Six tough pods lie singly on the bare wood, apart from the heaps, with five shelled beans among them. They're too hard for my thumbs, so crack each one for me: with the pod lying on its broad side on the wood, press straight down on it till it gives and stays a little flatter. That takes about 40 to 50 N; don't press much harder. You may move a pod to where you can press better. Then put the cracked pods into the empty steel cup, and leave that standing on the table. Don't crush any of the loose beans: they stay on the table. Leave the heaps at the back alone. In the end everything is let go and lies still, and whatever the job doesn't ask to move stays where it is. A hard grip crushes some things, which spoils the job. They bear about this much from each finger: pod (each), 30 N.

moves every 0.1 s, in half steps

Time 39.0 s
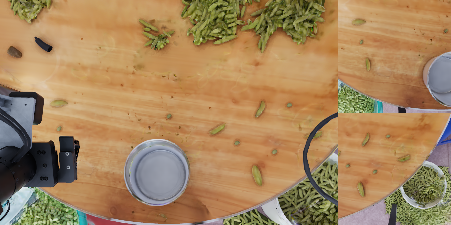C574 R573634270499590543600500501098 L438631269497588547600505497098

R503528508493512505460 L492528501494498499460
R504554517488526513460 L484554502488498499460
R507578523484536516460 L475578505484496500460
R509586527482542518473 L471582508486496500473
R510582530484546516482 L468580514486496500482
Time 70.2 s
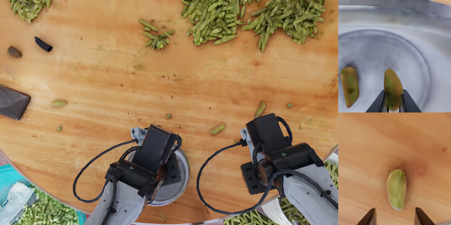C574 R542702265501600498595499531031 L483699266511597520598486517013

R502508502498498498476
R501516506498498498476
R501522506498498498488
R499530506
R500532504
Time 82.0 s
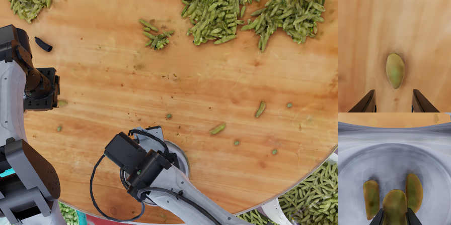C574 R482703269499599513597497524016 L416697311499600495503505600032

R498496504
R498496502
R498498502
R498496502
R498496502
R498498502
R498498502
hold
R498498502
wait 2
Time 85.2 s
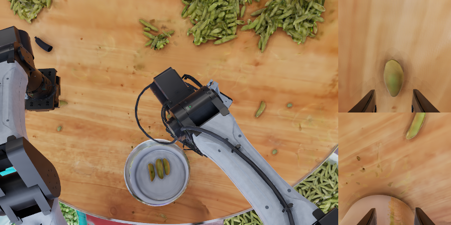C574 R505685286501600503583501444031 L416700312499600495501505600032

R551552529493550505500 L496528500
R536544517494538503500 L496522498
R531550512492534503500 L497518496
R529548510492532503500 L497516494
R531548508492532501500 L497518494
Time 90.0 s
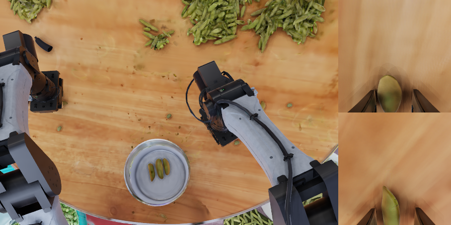C574 R520709294499600497554498416031 L415705313499600496500504600032

R497502506 L499506494
R498502504 L499506494
L499506494
L499508494
L497506494
R500500500500500500495 L499506494498498500495
R500500500500500500495 L499506494498498500495
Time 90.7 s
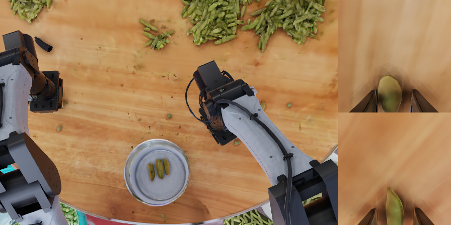C574 R519710294499600498555499416029 L415705313499600496499504600029

R500500500500500498492 L499506494498498500492
R500498500500500498492 L499506494500498500492
R500498500500500498492 L499506494500498500492
R500498500500500498492 L499506496498500500492
R500498500500500498492 L498504498498500500494
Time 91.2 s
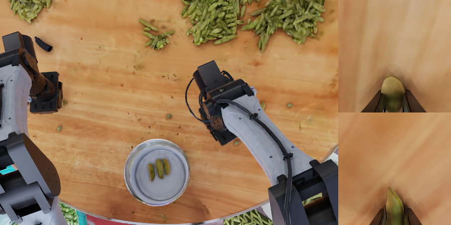C574 R519710295499600498555499416015 L415705312499600496498504600018

R500498500500500500493 L500504498
L500478496500508500500
L503452492500514500500
R503476494500494500500 L506436485500522500506
R503454490500488500500 L511420477500528500500
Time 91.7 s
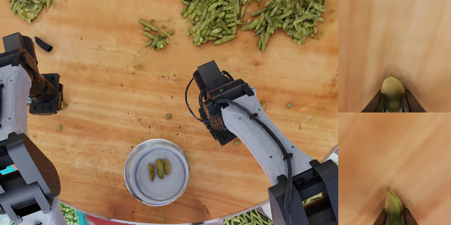C574 R520710294499600497555498417012 L416705310500600493503507600018

R506444481500480500500 L516414472504532500500
R507434479502476500500 L521412464508534503500
R510432471506472503500 L531426449508538501500
R515438462506470503500 L537442444510542501500
R521456444504464502500 L541456447514546504500
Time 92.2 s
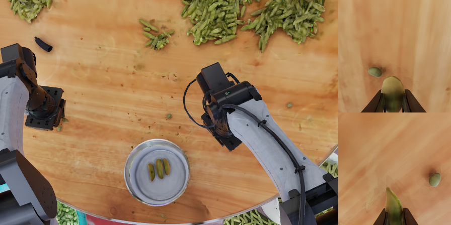C574 R522703289500600495566496425012 L420698296500599489522511597018

R524472435504460502500 L540462451516550504500
R525480431506456503500 L540462457520552504500
R518480438509454505500 L539462461520552504500
R513480445511452507500 L539464461520552504500
R511482447511452507500 L539466461518552502500
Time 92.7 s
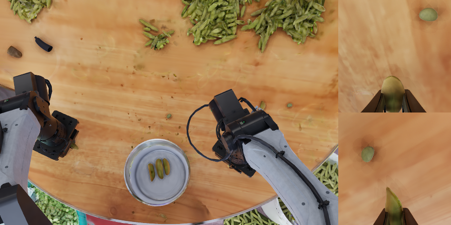C574 R529702273502600492582494444012 L427698280499599490547510588018

R510490453511454507500 L537474460518550502500
R507496461511460507500 L534480466518546502500
R499496480511470507500 L524480485516536502500
R495502489511474507500 L518488500516532502500
R493504495511476507500 L513496508516528502500
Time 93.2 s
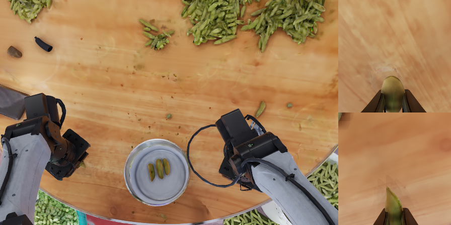C574 R532705265502600492592495461012 L432700270498600492565508576018

R495502493509480505500 L513496506516524502500
R492500499511484505500 L511494511516522502500
R492500503511486507500 L507490521518520502500
R492500503511488505500 L507490523516520502500
R491500505509490505500 L507492521514516502500
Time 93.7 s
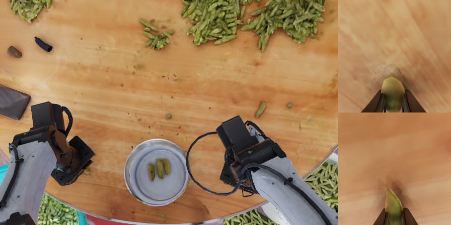C574 R532708263502600493595495468012 L432704268497600493571507570018

R491500507509492505500 L507492521514512502500
R491500505509494505500 L505492521512510501500
R494504503507496505500 L505494521512508501500
R494504503507496505500 L506496519510508501500
R494500503507496505500 L506496519510506501500
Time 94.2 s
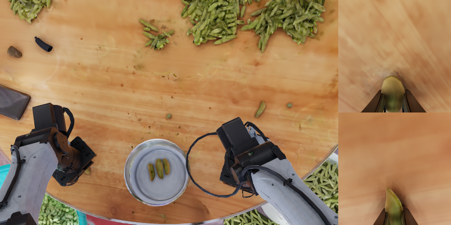C574 R532709264501600495595497469012 L432705268497600494573506569018

R494500503506498503500 L506496519510506501500
R494498501506498503500 L506496519510506501500
R494496503504498502500 L506496519510506501500
R494496501 L506496519510506501500
R494496501 L506496519510506501500
R494496501 L506496519510506501500
R496496501 L506496519510506501500
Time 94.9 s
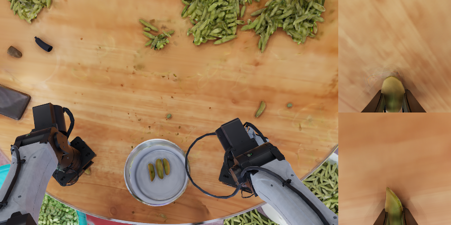C574 R531709264501600496595498470012 L432705268497600494573506569018

R498496500 L506496519510506501500
R498496500 L506496519510506501500
R498496500 L506496519510506501500
R498496502 L506496519510506501500
R500496502 L506496519510506501500
L506496519510506501500
L506496519510506501500
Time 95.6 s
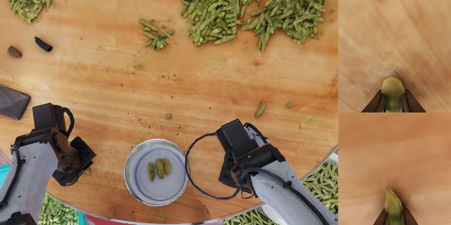C574 R531709264501600497595498470012 L432705268497600494573506569018

L506496519510506501500
L506496519510506501500
R500500500500500500518 L506496519510506501516
R500498500500500500518 L506496519510506501516
R500492500500500500511 L506488517510506501510
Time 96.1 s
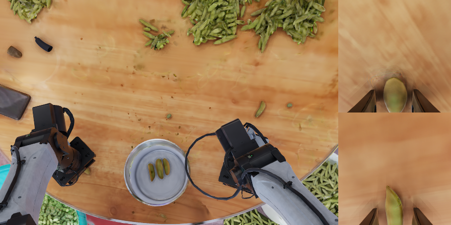C574 R531709264501600497596499471028 L432705268496600494573507568032

R500484500 L506478515510504499500
R500476500 L505472507508500501500
R500470500 L502464500508498501500
R500476502 L502464500508500501500
R498484502 L504466502506500501500
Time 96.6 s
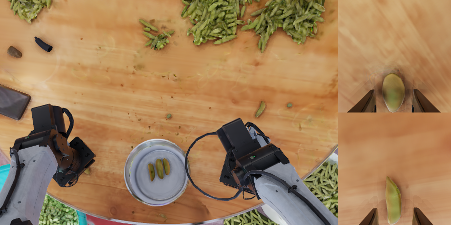C574 R531706264500600497596499471029 L432703268496600496573506568032

R500492500 L504474502
R500494502 L504478502
R498494504 L502478502
R498494504 L503478504
R498494504 L501478504
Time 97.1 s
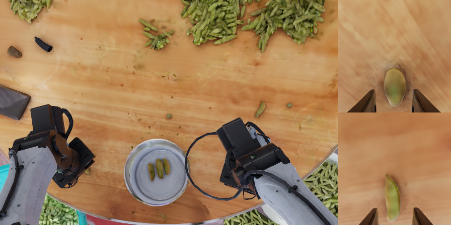C574 R531705264501600497596499471029 L432702267496600496573506568032

R498496504 L501482506
L501488508
L501494508
L501498506
L501500504
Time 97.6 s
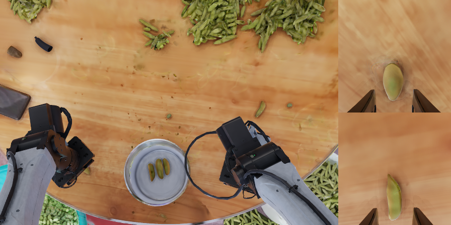C574 R531705264500600497596499471029 L433700268496600497573505569032

hold
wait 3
R501506494500500500478
R499510490500500500478
R499516490500500500490
R501524490
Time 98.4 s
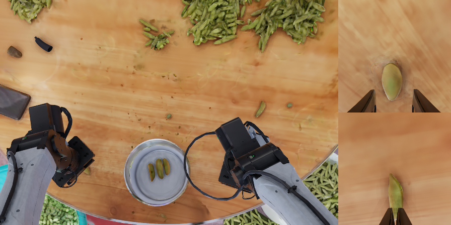C574 R530705264500600497596499471005 L433700268496600497573505569032

R503528490
R505528491
R505534491498502498500
R505540489
R506548487495502495500
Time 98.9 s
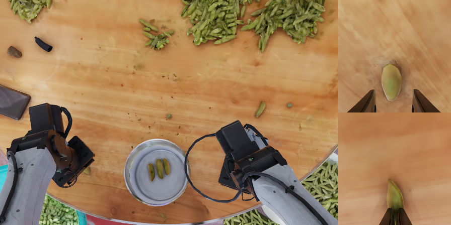C574 R530708264500600498596499471005 L433700268495600498573505569032

R508554485495502495500
R510566481493502495500
R513578475491502495500
R513584473491502495500
R513592473491502495500
R511588477493502495500
R511592477493502495500
R513596477493502495500
R513600475491502495500
R513604475491502495500
R513606473491502495500
R513608473491502495500
R514610471491502495500
R514614471491502495500
R516618472491502495500
R516622470491502495500
R516626470489502495500
R516630468489502493500
R500500500500500500500
hold
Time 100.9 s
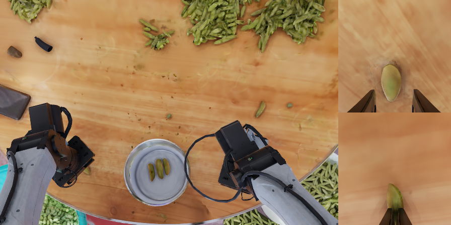C574 R530708264500600497596499471005 L433700268495600498573505569032

R503498492
R503504494
R503506494
R503488494
R503472494
R503472494
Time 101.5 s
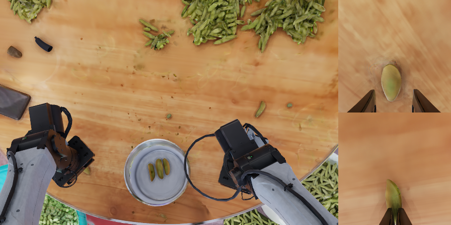C574 R531707263501600496596498471005 L433700268495600498573505569032

R502478496
R502488496
R503496494
R502496496
R500496498
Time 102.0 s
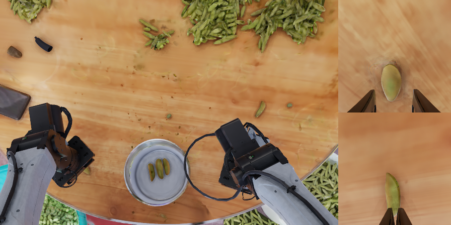C574 R531705263501600496596498471005 L433700268495600498573505569032

hold
hold
hold
hold
hold
hold
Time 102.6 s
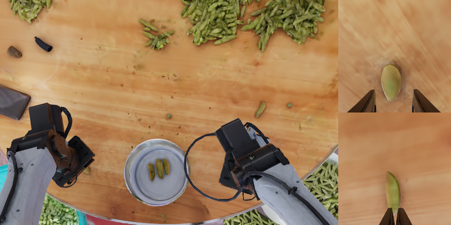C574 R531705263501600496596498471005 L433700268495600498573505569032

R500510500500500500524
R500516500500500500524
R500520500500500500513
R500524498
R502530498500502500500
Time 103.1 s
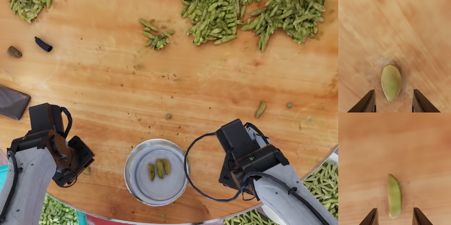C574 R531705263500600498596499471028 L433700268495600498573505569032

R502528496
R502528498
R500528498
R500526498
R503526494
